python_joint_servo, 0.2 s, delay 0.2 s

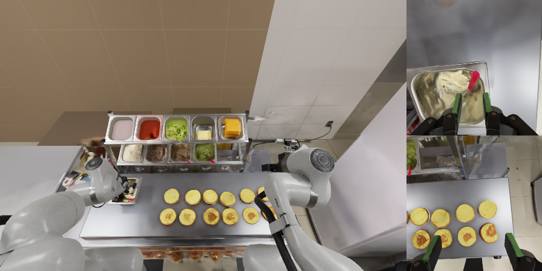R joints -4 -64 -8 -160 -2 125 -5, 346 -368 397, 49 1 -87, -2 -100 -2, 90. L joints 2 -26 14 -165 4 144 110, 350 384 159, 10 -5 -99, -99 11 -10, 35. Camera -124 -35 1116, 69 -1 -72, -1 -100 0
right.servo_j([-0.073, -1.113, -0.135, -2.792, -0.034, 2.188, -0.094])
right.gripper.move(0.090)
left.servo_j([0.035, -0.461, 0.247, -2.885, 0.068, 2.519, 1.923])
left.gripper.move(0.035)

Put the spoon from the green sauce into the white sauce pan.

left.servo_j([-0.061, -0.433, 0.136, -2.860, 0.071, 2.545, 1.846])
